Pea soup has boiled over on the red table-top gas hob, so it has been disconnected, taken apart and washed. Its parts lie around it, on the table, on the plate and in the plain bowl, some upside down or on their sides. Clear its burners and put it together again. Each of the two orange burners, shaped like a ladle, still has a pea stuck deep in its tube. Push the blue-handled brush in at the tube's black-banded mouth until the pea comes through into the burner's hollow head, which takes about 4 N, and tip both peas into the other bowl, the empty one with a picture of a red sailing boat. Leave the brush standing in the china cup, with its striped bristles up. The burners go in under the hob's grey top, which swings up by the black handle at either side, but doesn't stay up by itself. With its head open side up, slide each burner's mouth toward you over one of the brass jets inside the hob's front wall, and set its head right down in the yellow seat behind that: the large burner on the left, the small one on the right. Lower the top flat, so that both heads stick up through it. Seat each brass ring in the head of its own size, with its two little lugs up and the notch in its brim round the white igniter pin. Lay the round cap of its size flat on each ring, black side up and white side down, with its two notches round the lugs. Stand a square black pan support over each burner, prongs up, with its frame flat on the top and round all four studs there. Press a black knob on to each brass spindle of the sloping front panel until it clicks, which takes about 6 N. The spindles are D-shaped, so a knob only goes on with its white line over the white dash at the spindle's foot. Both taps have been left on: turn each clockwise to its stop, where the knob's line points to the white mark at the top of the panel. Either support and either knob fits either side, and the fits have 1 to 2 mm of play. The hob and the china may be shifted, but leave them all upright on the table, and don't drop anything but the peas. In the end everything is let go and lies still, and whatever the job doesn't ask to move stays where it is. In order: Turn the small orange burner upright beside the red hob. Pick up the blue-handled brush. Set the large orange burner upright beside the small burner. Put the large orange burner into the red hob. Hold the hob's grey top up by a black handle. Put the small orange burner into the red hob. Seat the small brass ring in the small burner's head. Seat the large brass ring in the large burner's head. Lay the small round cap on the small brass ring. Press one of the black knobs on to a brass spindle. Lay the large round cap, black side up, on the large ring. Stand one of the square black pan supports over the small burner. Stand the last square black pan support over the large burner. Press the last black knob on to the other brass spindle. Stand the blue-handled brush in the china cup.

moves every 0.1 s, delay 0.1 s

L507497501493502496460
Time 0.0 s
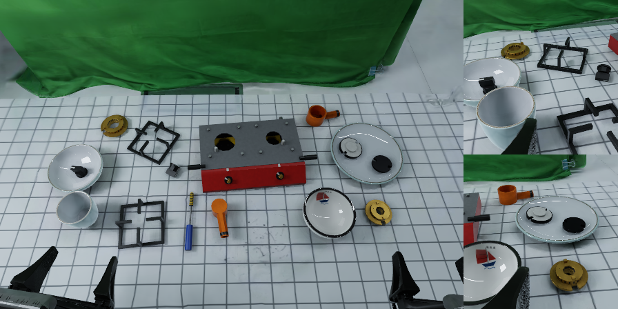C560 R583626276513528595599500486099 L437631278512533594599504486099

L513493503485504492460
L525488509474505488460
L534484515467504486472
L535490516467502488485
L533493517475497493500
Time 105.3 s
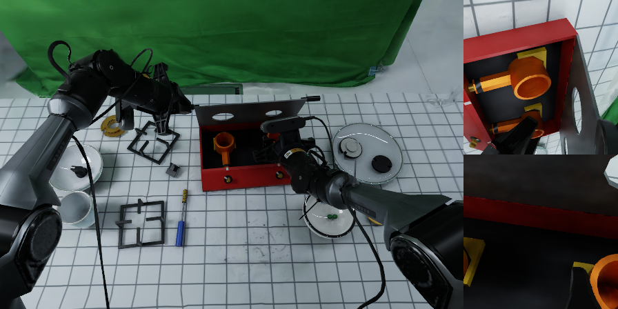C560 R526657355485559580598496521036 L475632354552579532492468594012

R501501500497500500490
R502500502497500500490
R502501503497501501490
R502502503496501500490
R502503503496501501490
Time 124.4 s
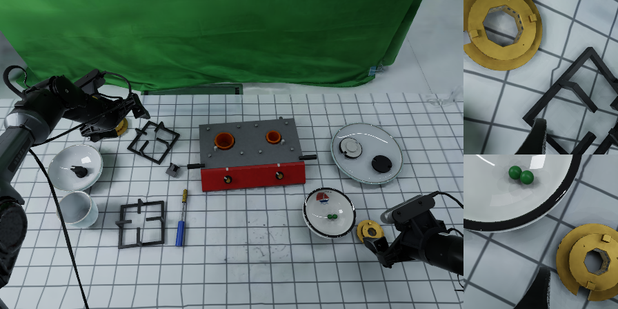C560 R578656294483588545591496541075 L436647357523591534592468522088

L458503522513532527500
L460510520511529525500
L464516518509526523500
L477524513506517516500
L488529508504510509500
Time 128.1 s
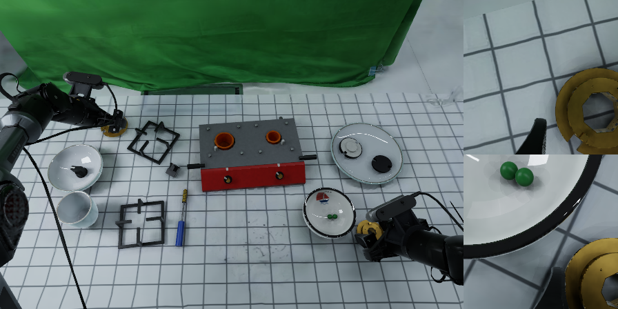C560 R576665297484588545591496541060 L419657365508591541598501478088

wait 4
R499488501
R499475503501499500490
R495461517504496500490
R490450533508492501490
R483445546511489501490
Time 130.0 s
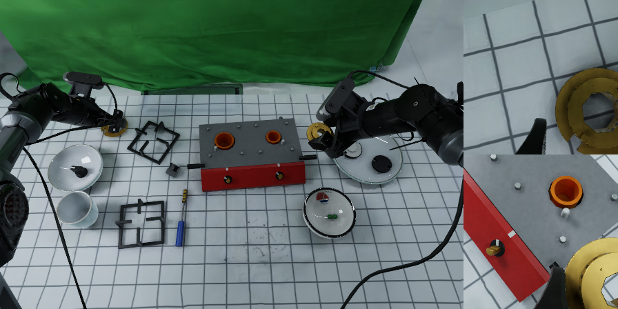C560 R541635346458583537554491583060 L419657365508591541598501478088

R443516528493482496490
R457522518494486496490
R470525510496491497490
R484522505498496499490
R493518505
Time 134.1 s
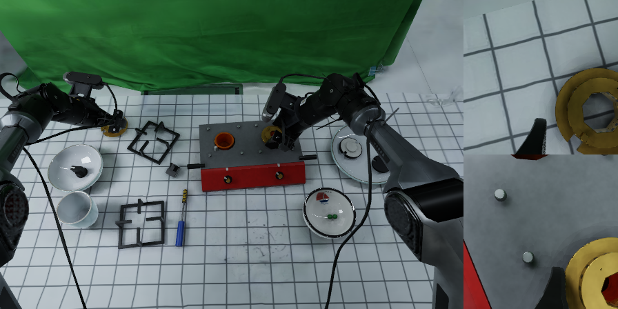C560 R523655354457588521537496593060 L419657365508591541598501478088

hold
hold
R499499500500500501517
R499500500500500500517
R500498500500500500513
R501497499
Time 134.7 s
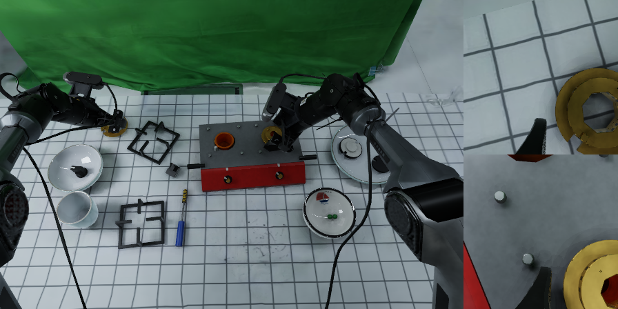C560 R523655354456587521537497593075 L419657365508591541598501478088

R506485497
R511473496
R514467494
R514467492
R510480493
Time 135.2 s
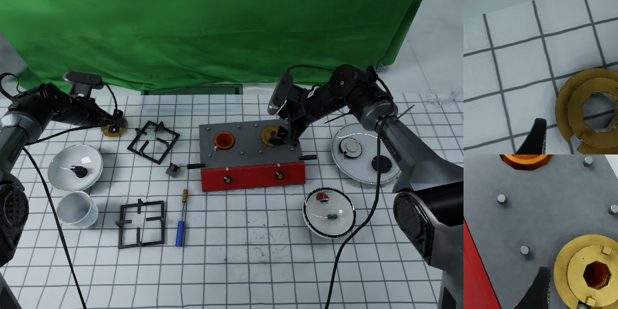C560 R526645354455586523537495593075 L419657365508591541598501478088

R506491495
R504499496
R503501497
R503501497
R503501497
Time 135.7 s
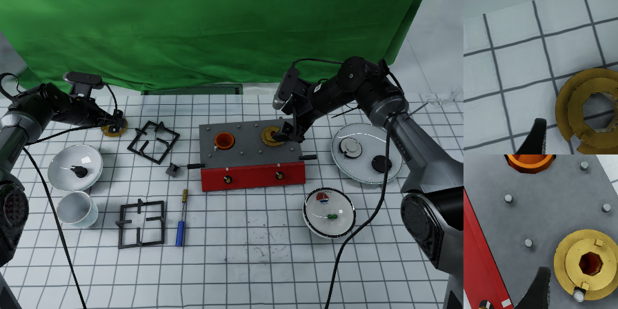C560 R526643354455587522537495593075 L419657365508591541598501478088

R503501498
R502500499
hold
hold
hold
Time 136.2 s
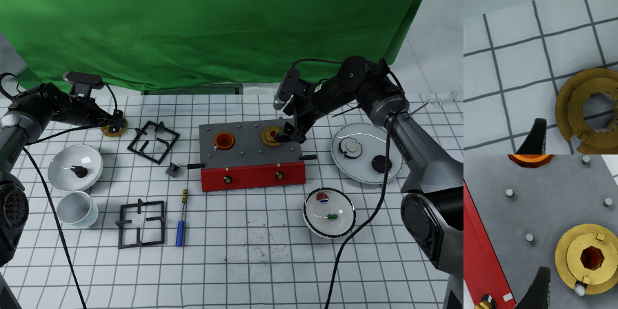C560 R527643353456587521537496593075 L419657365508591541598501478088

hold
L500503502500506501500
L501506504500512501500
L502509505500517501500
L501511505499519500500
L502513505499520500500
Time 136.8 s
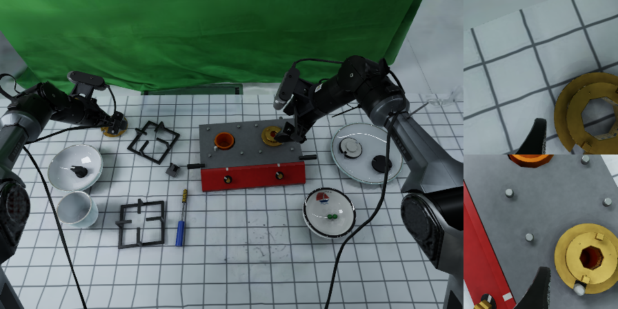C560 R527643353456587521537496593075 L420659366514591540593502463088

L502514505499520500500
L505517506500514500500
L506519507500509500500
L505514505499504499500
L503507504
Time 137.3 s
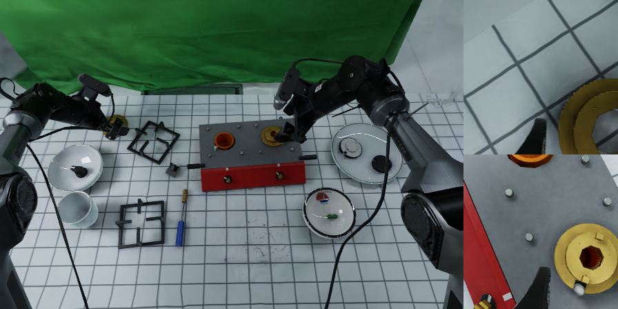C560 R527643353456587521537496593075 L421665368521591537585502448088

L503502502
L503500502
L503500501
L503500501
L502501500
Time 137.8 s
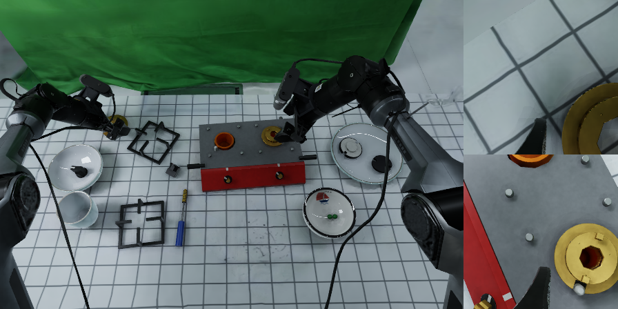C560 R527643353456587521537496593075 L421665369521591536585501447088

L502501500
hold
hold
hold
hold
L501500500501500500460
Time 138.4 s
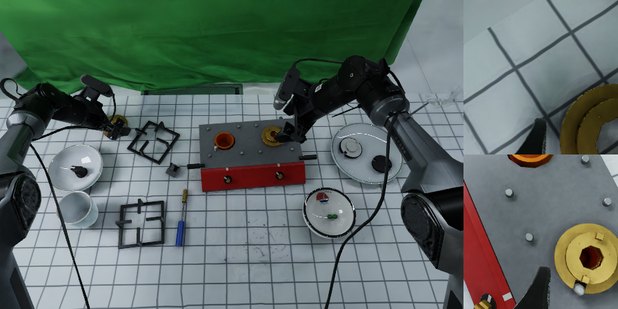C560 R527643353456587521537496593075 L421666369522591536585501447088

L500500500501500500460
L500501500500500500460
L499501500500500500460
L499500500500500500460
L499500500500500500460
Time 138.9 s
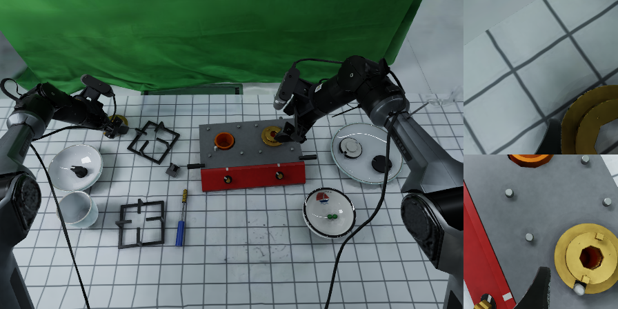C560 R527643353456587521537496593075 L421666369522591536584501446071

hold
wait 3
R516500501499506499488 L502487499
R533500502499511498488 L505473499500499501490
R554501500498518496494 L525466499499497501490
R568500500498523495500 L545460501499495502490
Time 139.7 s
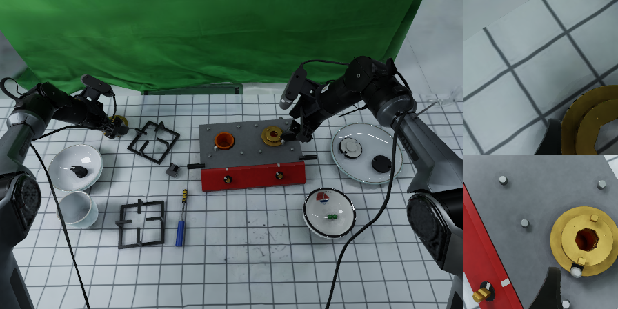C560 R536643353460589522545498589064 L423664367522592533585499447071

R573500496498526495500 L562459501501494502490
R574500492498526495500 L570461500502493502490
R573500486499526495500 L570465495503492501490
R572501482499526495500 L568469492503491501490
R570502477499526495500 L566472489504491501490
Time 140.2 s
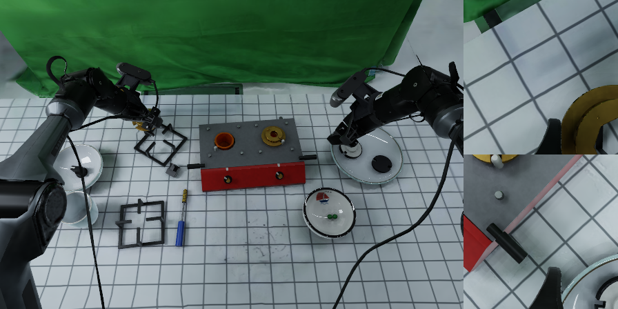C560 R567644348476593530574497567064 L452654365517593532589500454071

R568503473499525495500 L566473488504491501490
R560511471499523495500 L566474486505491500490
R554518472499521496500 L566475485505492499490
R534524482500514497500 L564475482506492498490
R518527492501507498500 L562475480506492498490
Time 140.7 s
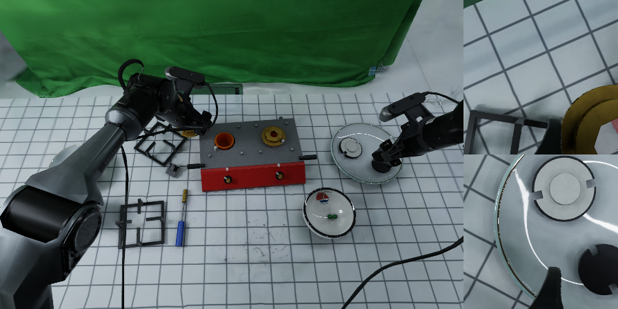C560 R592649337491595531591495541064 L481650357513594533593501463071

R506518499502503499500 L549485484507493498490
R502510501 L536496489507494498490
R499506501 L519505497506496498490
R499505500 L507511504506497499490
R498505500 L501505507505499499490
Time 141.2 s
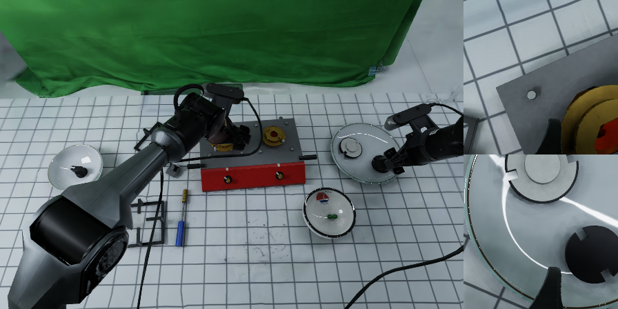C560 R594652337493594533592493539064 L496653350511593536595501469071

R498505500 L499498508505499499490
R499504500 L499494507504500500490
R499503500 L498494506503499500490
L498494505503499500490
L498494505503499500490
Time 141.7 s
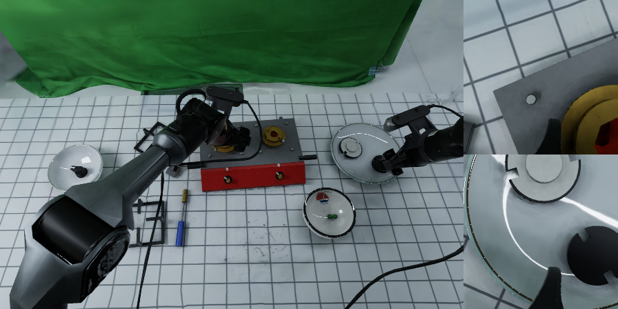C560 R594653337493594533592493539064 L496654350511592538595501469071

L499495505
L499495504
L500495503
L501496502
L501497501
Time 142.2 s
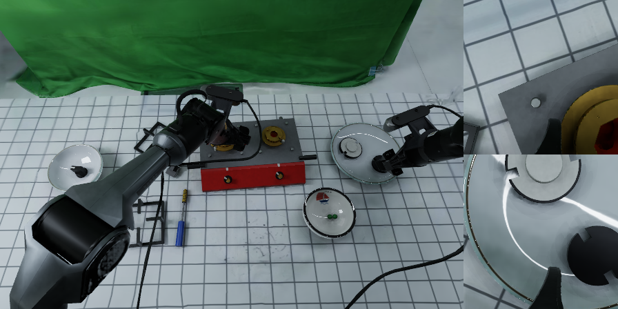C560 R594653337493594533592493539064 L495654351511591539595502470071

L500497501
L500497501
L500497501
L500498500
L501498500
L501498500
L500498500
L500498500
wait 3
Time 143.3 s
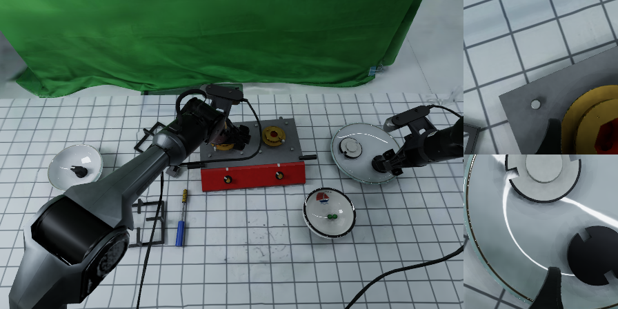C560 R594653337493594533592493539064 L496653352511591540595502470071

hold
L500500501501500499490
L500499502503500499490
L500501502
L499505500
L499508499
L499510499
L500510500
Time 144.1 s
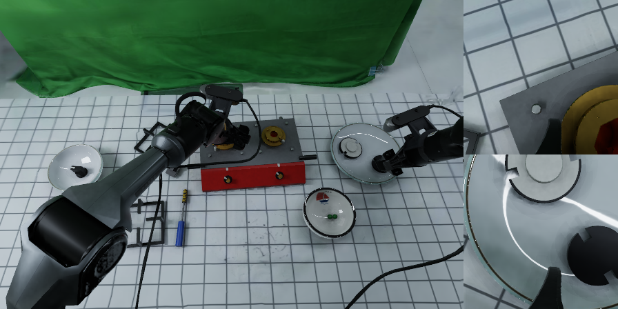C560 R594653337493594533592493539064 L496653352512590543595502470071

L500510500
L499510499
L499510498
L499510498
L499509499
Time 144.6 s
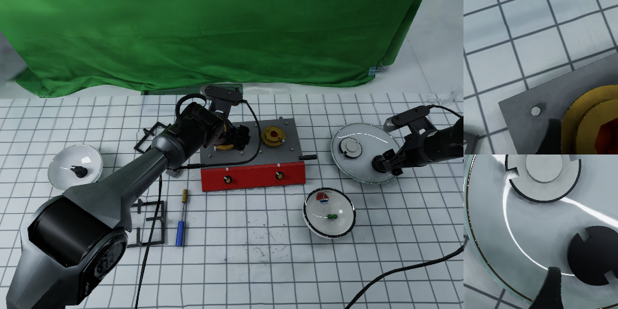C560 R594653337493594533592493539064 L496654353513589544595501470071

L499508499
L499509499
L499508499
L499505499
L500502499
hold
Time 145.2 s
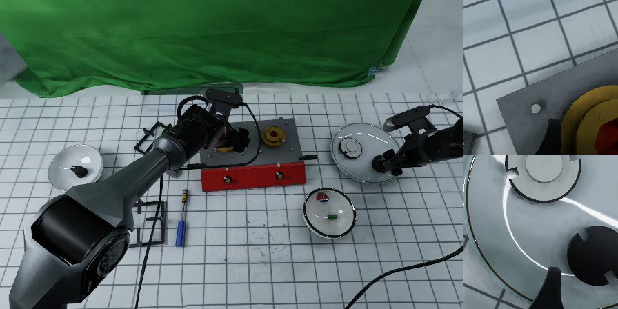C560 R594653337493594533592493539064 L496656352512590542595502470071

hold
hold
L500499500500500500517
L501499500500500500517
L500498500500500500514
L499497499
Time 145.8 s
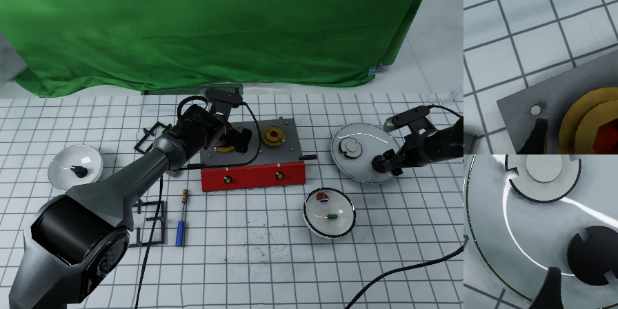C560 R594653337493594533592493539064 L496655352512589543595502470087

L498486493
L496476488
L495471484
L495475481497500501500
L497489484496501502500
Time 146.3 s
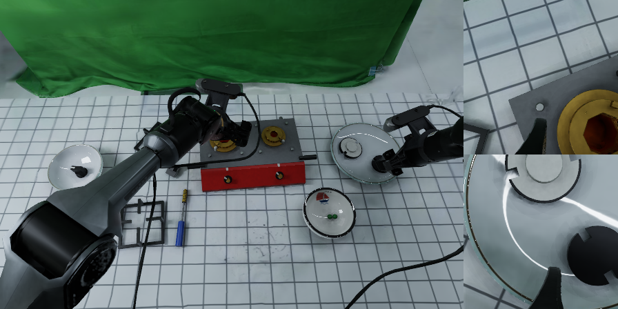C560 R594653337493594533592493539064 L494643351513588546596501471087

L499501487496501502500
L500508490496501502500
L501509491496501502500
L501508492496501502500
L501508492496501502500
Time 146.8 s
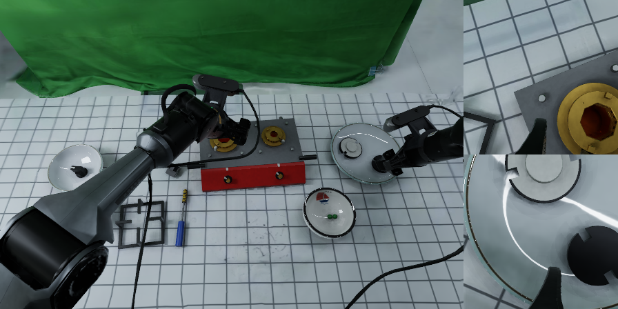C560 R594653337493594533592493539064 L494642349512588545596502471087

L500507494497501501500
L501506496
L500504497
L500502499
hold
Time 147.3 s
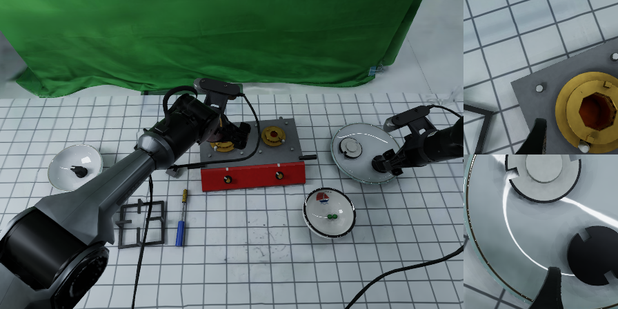C560 R594653337493594533592493539064 L494643348512589543595502470087

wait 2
R499505502504499501500
R499510505509497502500
R499514507512497503500
R500516510512498503500
R500516510509499502500
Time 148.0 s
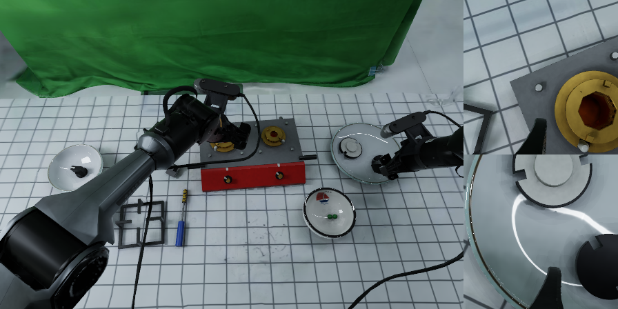C560 R592658338488590542591493541064 L494644348512590543595502470087

R499516510505499501500
R500510506
R501504503
hold
hold
